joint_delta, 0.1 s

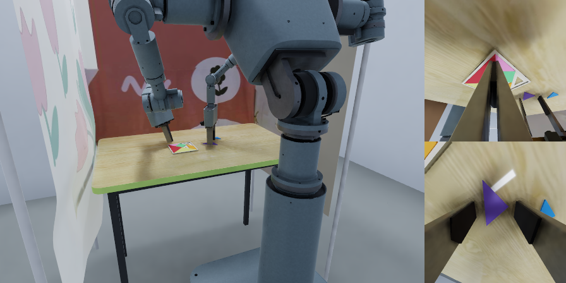R joints 25 106 126 40 -57 48 -8, 499 -6 21, 0 0 -100, 85 -52 0, 62. L joints -162 -106 99 -66 -10 109 -64, 528 205 38, -23 -25 -94, 70 -71 1, 0. Camera -698 445 448, 88 -34 -32, -36 -93 0

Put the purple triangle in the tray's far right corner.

R495499504494501502488499 L496502497504496501503500
